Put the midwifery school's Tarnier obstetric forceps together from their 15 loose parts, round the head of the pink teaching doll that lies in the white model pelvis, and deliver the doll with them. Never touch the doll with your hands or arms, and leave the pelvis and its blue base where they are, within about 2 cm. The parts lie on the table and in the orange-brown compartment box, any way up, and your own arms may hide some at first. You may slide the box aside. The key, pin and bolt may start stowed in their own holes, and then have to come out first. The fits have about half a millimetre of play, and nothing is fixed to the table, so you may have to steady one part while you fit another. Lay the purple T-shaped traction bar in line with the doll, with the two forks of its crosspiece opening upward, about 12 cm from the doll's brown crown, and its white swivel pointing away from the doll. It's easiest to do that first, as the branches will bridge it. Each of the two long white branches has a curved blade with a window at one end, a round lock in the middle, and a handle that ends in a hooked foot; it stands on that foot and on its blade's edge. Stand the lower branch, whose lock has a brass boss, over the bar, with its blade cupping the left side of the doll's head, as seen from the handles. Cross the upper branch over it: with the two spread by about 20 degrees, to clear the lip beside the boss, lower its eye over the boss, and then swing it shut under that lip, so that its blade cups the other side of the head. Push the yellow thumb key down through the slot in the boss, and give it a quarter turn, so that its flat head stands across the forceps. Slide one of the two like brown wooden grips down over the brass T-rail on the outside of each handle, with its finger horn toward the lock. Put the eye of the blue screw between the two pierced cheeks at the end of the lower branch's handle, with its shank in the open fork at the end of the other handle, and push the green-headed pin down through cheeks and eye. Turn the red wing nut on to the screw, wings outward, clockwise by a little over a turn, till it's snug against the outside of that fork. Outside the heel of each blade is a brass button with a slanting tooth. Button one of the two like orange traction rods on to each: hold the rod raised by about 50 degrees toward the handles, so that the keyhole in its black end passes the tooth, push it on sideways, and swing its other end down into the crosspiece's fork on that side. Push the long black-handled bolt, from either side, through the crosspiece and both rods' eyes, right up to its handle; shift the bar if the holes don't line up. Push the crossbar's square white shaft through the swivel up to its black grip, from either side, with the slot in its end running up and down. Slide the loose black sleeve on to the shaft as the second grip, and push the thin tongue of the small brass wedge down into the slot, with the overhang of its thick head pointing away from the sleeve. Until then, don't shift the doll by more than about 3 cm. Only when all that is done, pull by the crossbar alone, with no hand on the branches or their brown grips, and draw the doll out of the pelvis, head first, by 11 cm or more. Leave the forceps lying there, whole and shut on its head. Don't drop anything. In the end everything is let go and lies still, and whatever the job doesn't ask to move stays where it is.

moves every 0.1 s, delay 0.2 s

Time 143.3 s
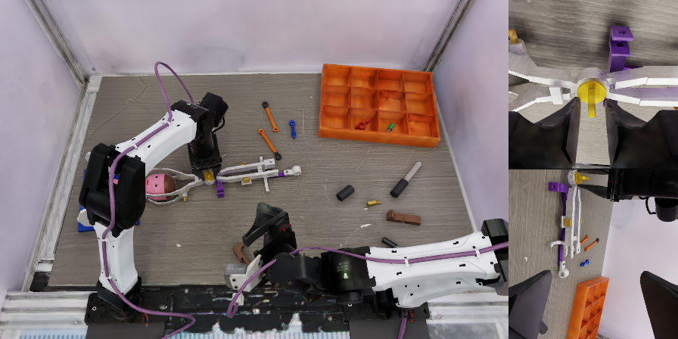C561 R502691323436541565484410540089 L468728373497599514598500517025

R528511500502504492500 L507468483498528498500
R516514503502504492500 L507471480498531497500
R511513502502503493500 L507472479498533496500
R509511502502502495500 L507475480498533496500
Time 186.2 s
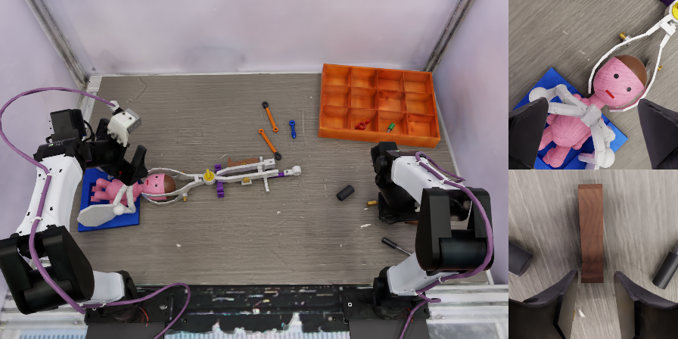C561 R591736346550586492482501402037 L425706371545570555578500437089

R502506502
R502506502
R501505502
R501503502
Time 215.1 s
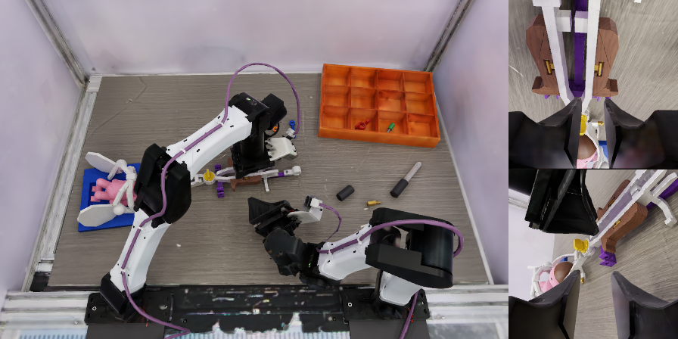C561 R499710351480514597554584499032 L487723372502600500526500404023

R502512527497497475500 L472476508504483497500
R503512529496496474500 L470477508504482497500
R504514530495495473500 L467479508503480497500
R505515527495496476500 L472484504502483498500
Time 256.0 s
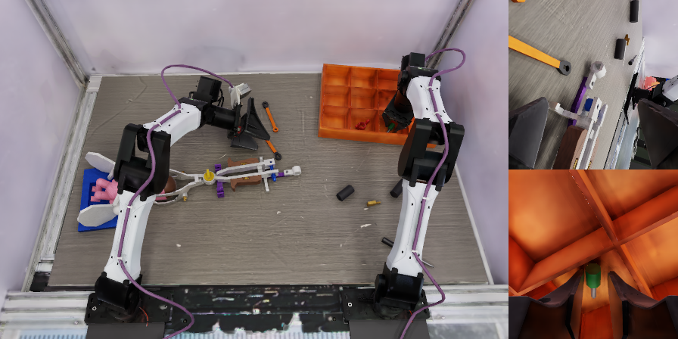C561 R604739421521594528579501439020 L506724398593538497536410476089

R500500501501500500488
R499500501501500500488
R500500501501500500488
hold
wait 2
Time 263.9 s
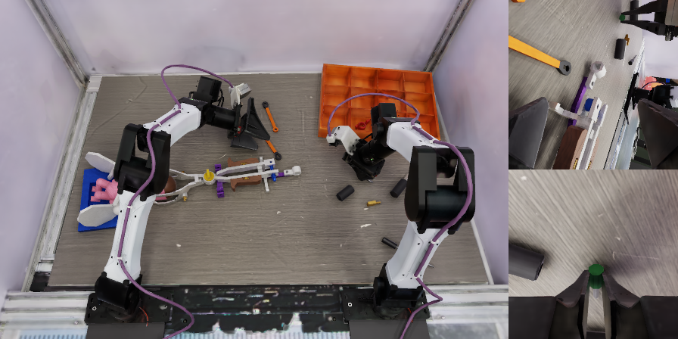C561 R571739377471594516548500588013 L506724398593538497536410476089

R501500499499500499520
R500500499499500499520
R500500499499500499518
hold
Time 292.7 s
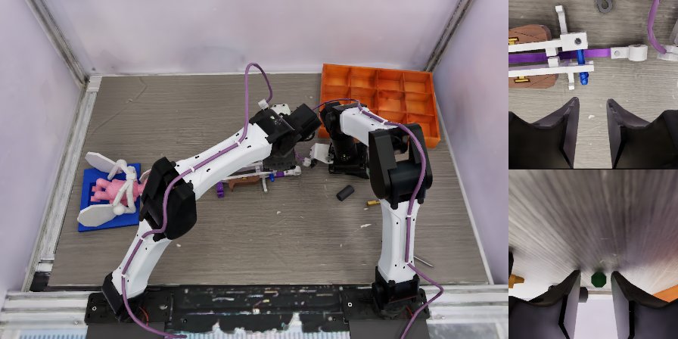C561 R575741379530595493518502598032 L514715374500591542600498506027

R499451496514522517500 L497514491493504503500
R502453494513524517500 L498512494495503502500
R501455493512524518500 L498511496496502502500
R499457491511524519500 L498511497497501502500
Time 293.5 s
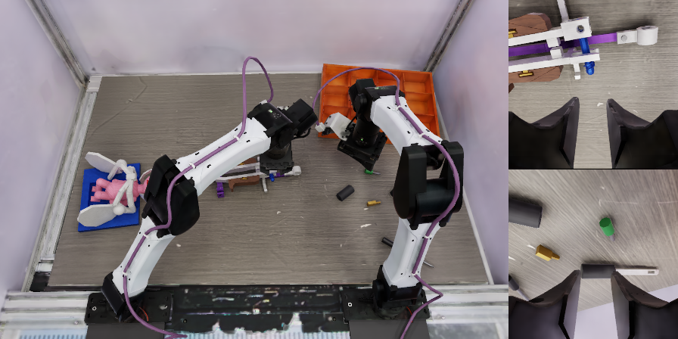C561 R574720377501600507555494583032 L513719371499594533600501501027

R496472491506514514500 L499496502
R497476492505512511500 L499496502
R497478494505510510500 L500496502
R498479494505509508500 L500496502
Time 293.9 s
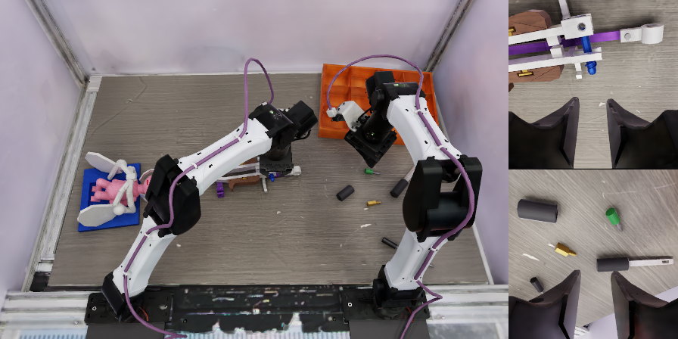C561 R573713375490599513566497575032 L512719370498595533600501501027

R499479495505508508500 L500496502
R500480495505508508500 L501496502
R500480494505508508500 L501496502
R500483495504507506500 L501497501
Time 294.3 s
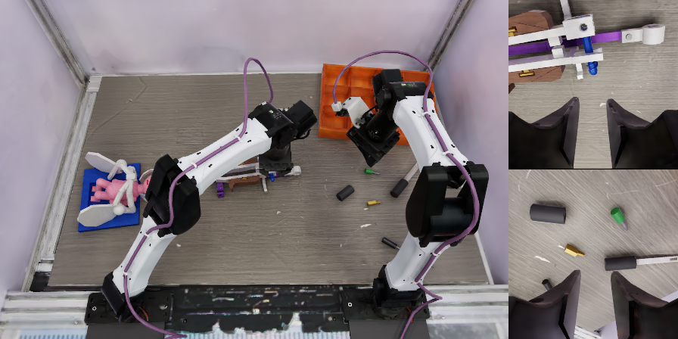C561 R572710374486598516570499571032 L512719371498595532600502501027

R500486496504505504500
R500488497503503503500
R501490498503503503500
R501489498503502503500
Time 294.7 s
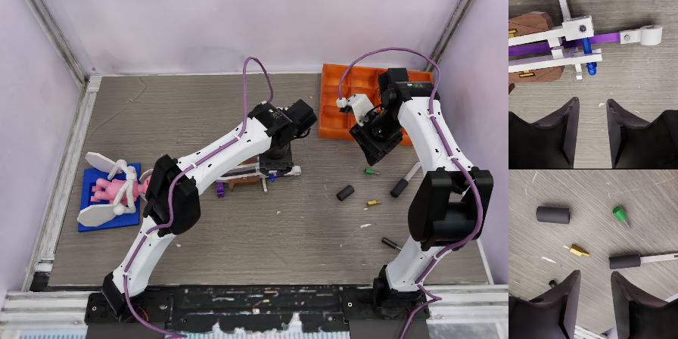C561 R572708374483597518573500568032 L512719371499594533600501501027

R501489498503503503500
R502490498503502502500
R501493499
R500497500
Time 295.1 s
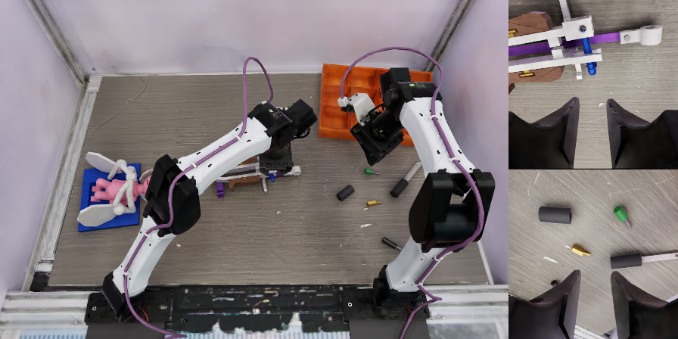C561 R572706373482596520574500567032 L512719371499594533600501501027

hold
R500502501
R501502501
R501502501
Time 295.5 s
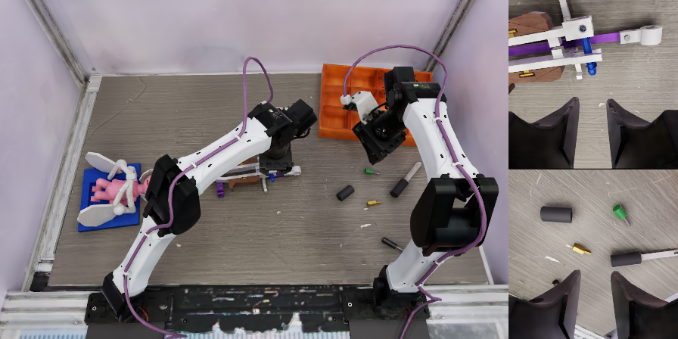C561 R572705373481596521575500567032 L512719371499594533600501501027

R501502501
R500502501
R500502501 L501498501
L501498501
L501498501
L501498501
L500498501
L500498501
L500498501
L500498501
L500498501
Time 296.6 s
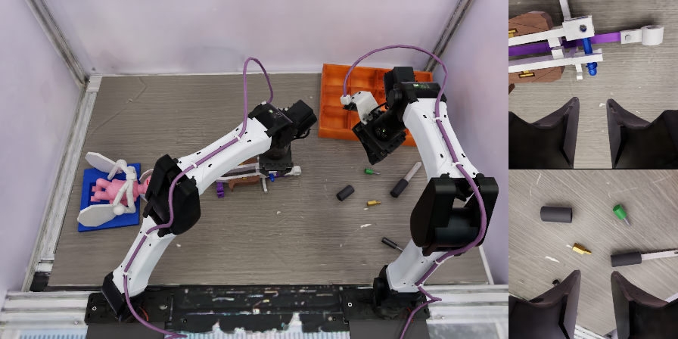C561 R572705373481596521575500567032 L512719371498594533600501501027

L500498501
hold
L500505505501503498500
L499511509501505496500
L498515510500506496500
L500516510499505496500
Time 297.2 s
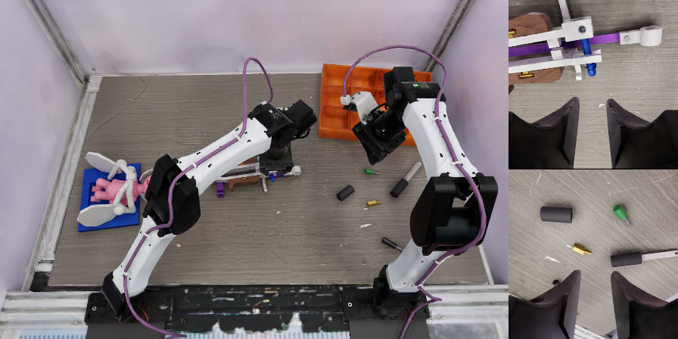C561 R572706373481596520575500567032 L512720371499594534600500501027

L505515508499505496500
L507515503499504497500
L506516500498504498500
L505515499497504499500
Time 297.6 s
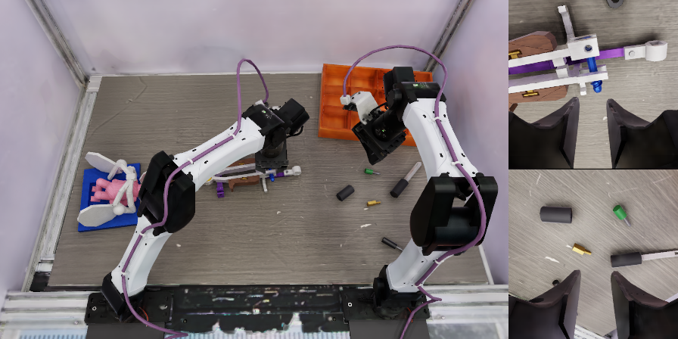C561 R572706373481596521575500567032 L511723375502594535600498499027

L504515499497503499500
L503517500497503500500
L502519500497503500500
L501519498496503501500
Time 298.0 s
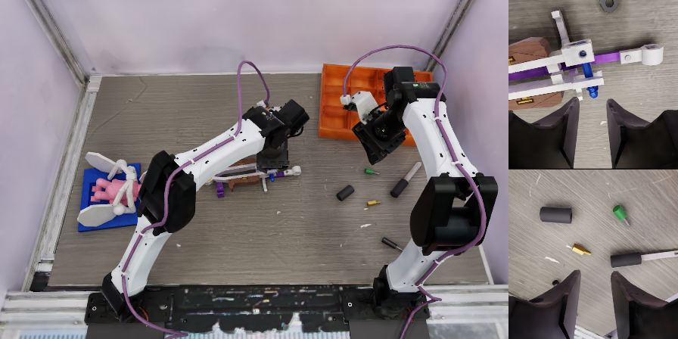C561 R572706373481596521575500567032 L512723376504593536600496498027

L501519497496503501500
L501517496496502501500
L501517496496502501500
L500517496495502501500
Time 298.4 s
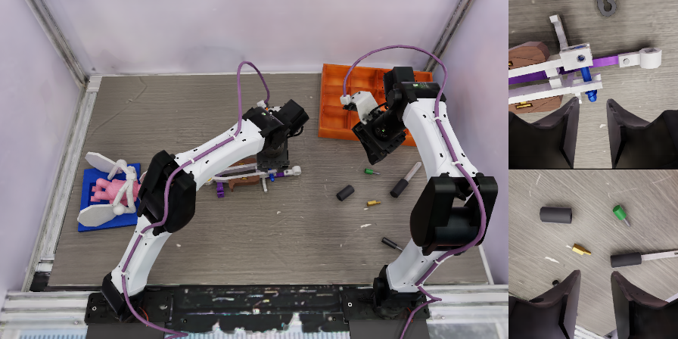C561 R572706373481596521575500567032 L512724377505593537600496498027

L500517496495502501500
L500516496496502502500
L500515497496502502500
L499514497497501502500
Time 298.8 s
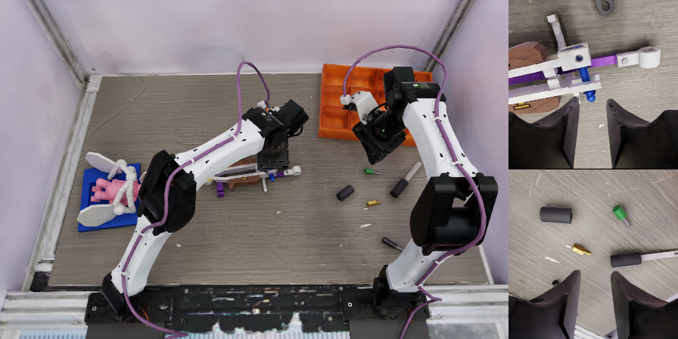C561 R572706373481596521575500567032 L512725376506593536600495497027

L500509498
L500502499
hold
L500499500500500500472
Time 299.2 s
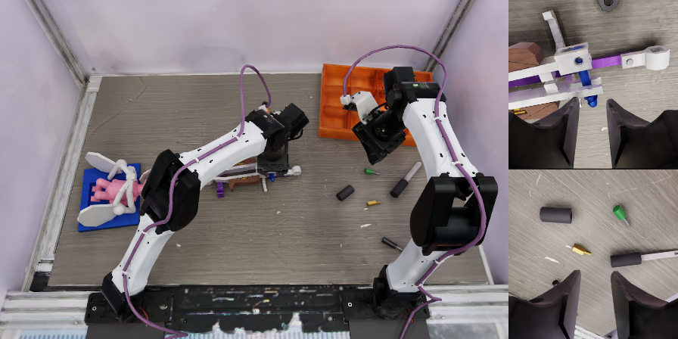C561 R572706373481596521575500567032 L512728375504594533600497496027

L500499500500500500472
L500499500500500500484
hold
hold
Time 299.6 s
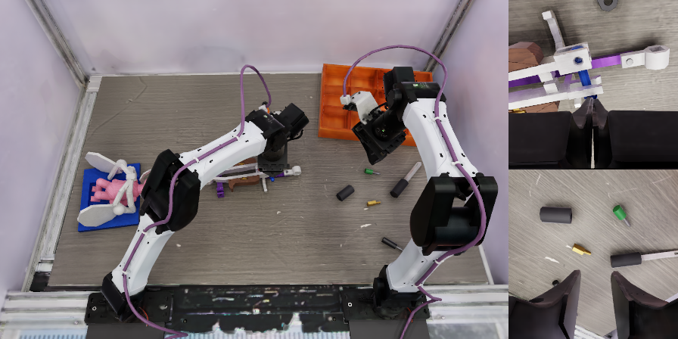C561 R572706373481596521575500567032 L512728375505594533600497496000

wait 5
L500499500500500500527
L500499500500500500527
L500499500500500500523
hold
hold
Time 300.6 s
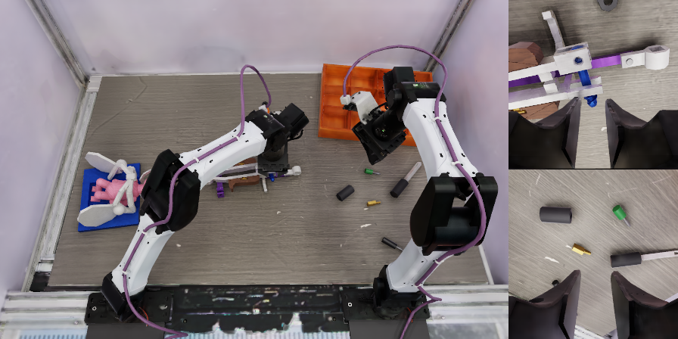C561 R572706373481596521575500567032 L512728375505594533600497496026

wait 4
L499490498
L499481497
L499472495
L500467493
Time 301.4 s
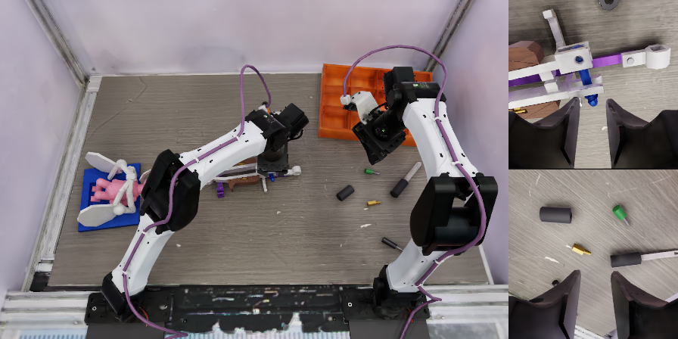C561 R572706373481596521575500567032 L512727375504595532600497496026

L499466489
L498464486
L499470488
L500476491
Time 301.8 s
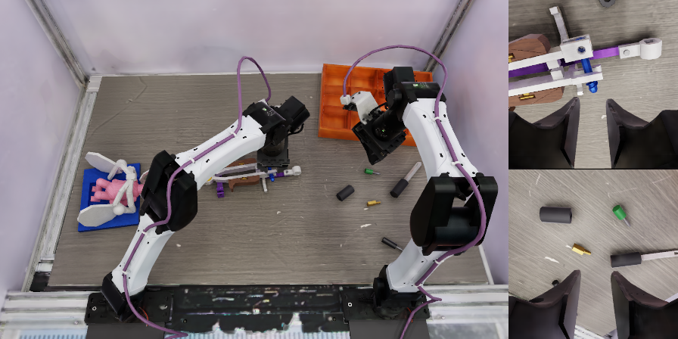C561 R572706373481596521575500567032 L511721375503595532600498496026

L501482492
L502485493
L504484494503500498500
L504484495503500498500
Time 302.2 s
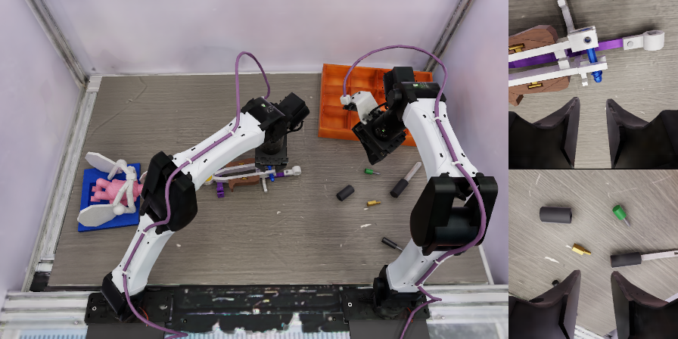C561 R572706373482596521575500567032 L510719374502595531600499496026

L504484496503500498500
L502486498503499498500
L500489501503499498500
L499494503
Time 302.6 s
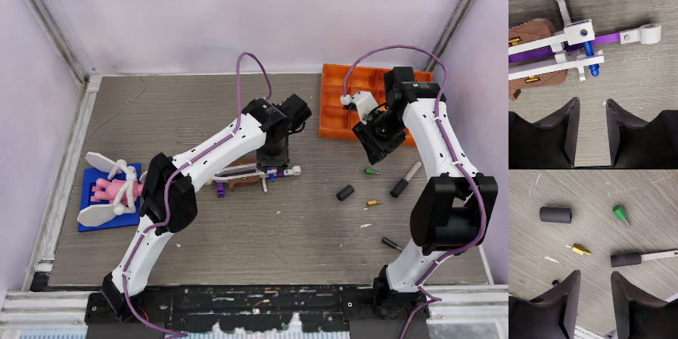C561 R572706373482596521575500567032 L511716372504595531600498495026

L499500502
L499505502
L500507502
L500507501
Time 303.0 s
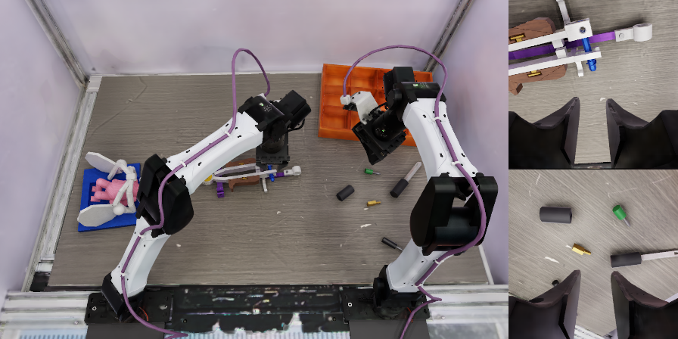C561 R572706373482596521575500567032 L511713372505594534600496496026

L500507501
L500507501
L500506500
L500505500
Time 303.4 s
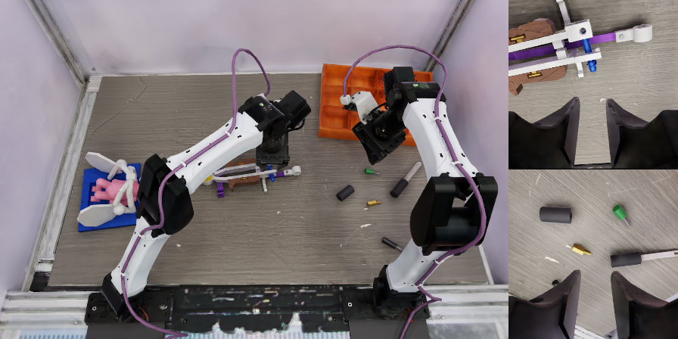C561 R572706373482596521575500567032 L511713372505594534600496496026

L500504500
L500504500
L500503500
L500503500
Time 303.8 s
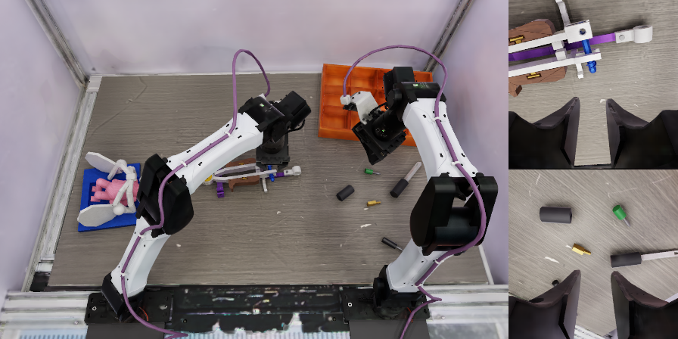C561 R572706373482596521575500567032 L511714372505594534600496496026

L500503500
L500503500
L500503499
R501503501499498498500 L500503500
R501506502498497496500 L500502500
R502515505495492492500 L500502500
R503522508493487487500
R502525510492482484500
R503524512493480482500 L500498500
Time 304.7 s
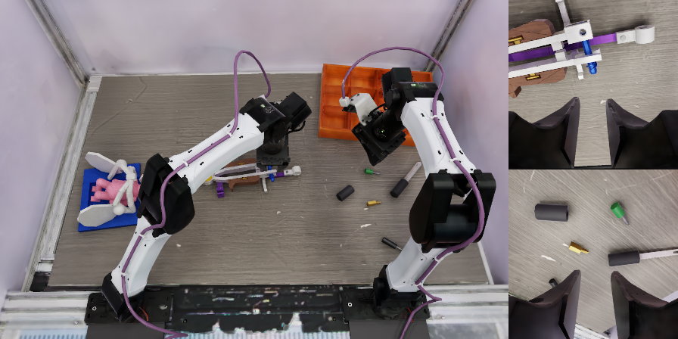C561 R573709373485597517573499568032 L511715372504594533600497496026

R504519514494479482500 L500498500
R505517516495479482500 L500498500
R504517517494478482500 L500498499
R504516515494478482500 L500498499
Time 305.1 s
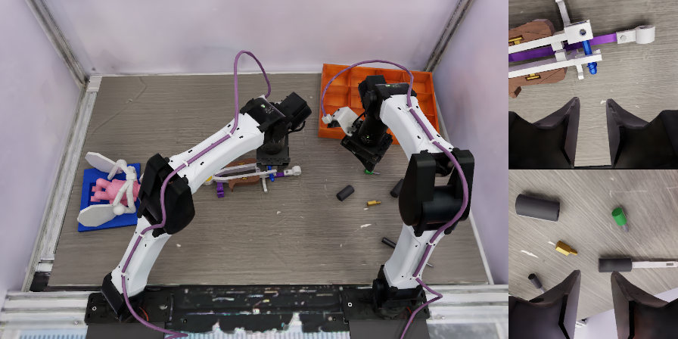C561 R573720375500600503557497582032 L511715372504594533600497496026

R504509512496483486500
R503506511496484487500
R503504511497485488500
R502505511496486489500
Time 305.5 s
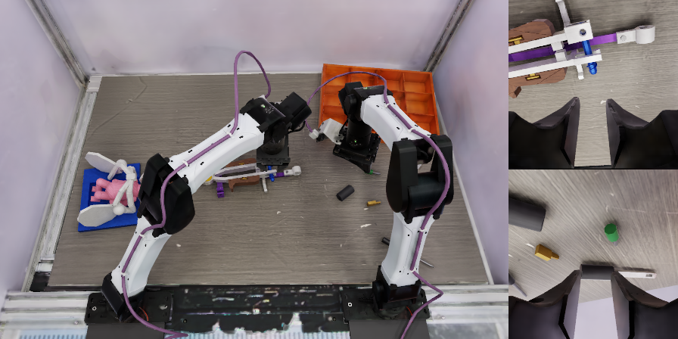C561 R573726377513599498541497591032 L511715372504594533600497496026

R501504508496489491500
R501502507497490492500
R501500507497490492500
R499501507497490492500
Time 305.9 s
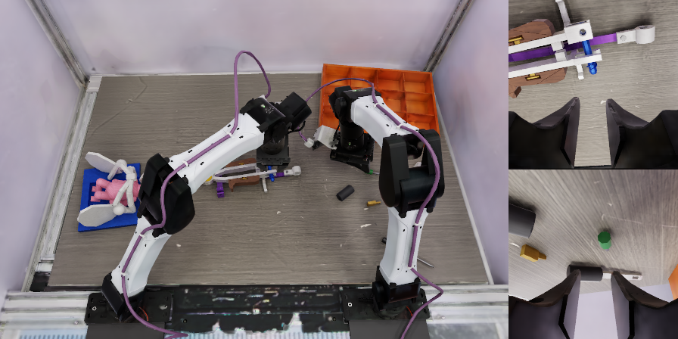C561 R574730379521598495531498595032 L511715372504594533600497496026

R498503507496489492500
R499504506496489492500
R500500505497492493500
R501497505499494495500
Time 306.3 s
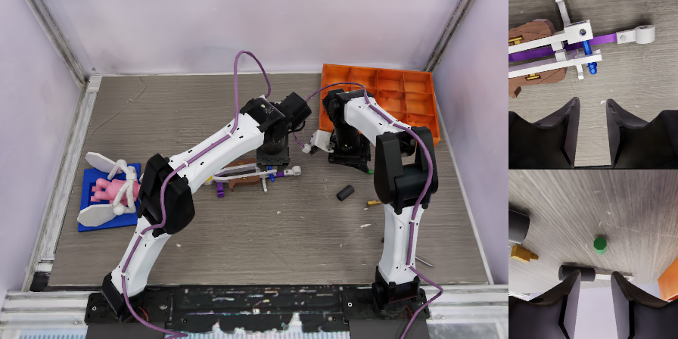C561 R573732380527596494523500597032 L511715372504594533600497496026

R500495505500496497500
R500494504500497498500 L500498500
R499494503500498498500 L500498500
R500494503 L501497500
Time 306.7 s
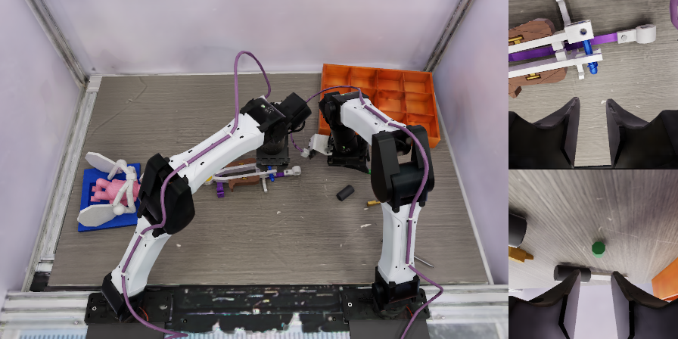C561 R574733380530595494520500598032 L511715372504594533600497496026

R499495502 L501498500
R500497499 L501497501
R500499497 L500497501
R501500497 L500497501
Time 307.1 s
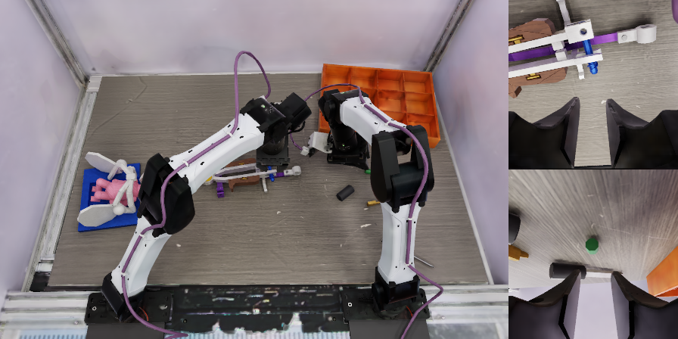C561 R573731382531595496519498598032 L511715372504594533600497496026

R501500498 L501497500
L501498500
L501497500
L500498501
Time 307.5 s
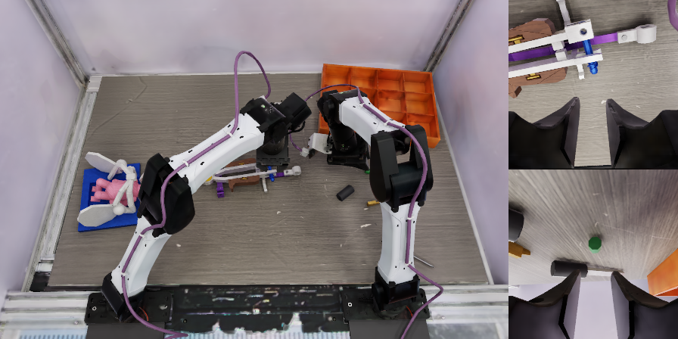C561 R573732381532595494518500598032 L511715372504594533600497496026

L500498501
L500498501
L501498500
L501498500
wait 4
R503508499
R506514499500499500500
R507517498
R508520497
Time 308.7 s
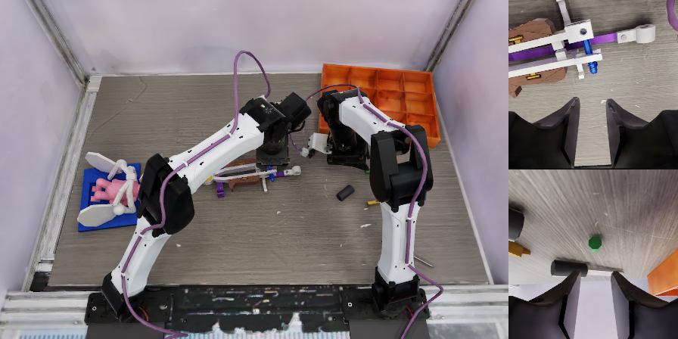C561 R573732381531595495518499598032 L511715372504594533600497496026

R508519498
R508517499
R509516498
R509514498
